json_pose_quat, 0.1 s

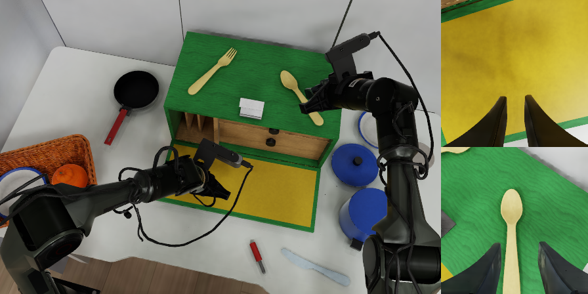R 515 -160 281, 51 43 -74, 64 -77 0, 35. L 327 62 88, 30 -5 -95, -28 -96 -4, 15. Camera 12 -48 990, 42 8 -91, 20 -98 0
{"right": {"position": [0.515, -0.160, 0.281], "rotation": [0.123, -0.877, -0.320, -0.337], "gripper": 0.035}, "left": {"position": [0.327, 0.062, 0.088], "rotation": [0.003, 0.978, -0.141, 0.155], "gripper": 0.015}}

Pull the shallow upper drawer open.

{"right": {"position": [0.508, -0.155, 0.275], "rotation": [0.122, -0.879, -0.324, -0.328], "gripper": 0.034}, "left": {"position": [0.346, 0.041, 0.111], "rotation": [0.001, 0.970, -0.122, 0.210], "gripper": 0.027}}
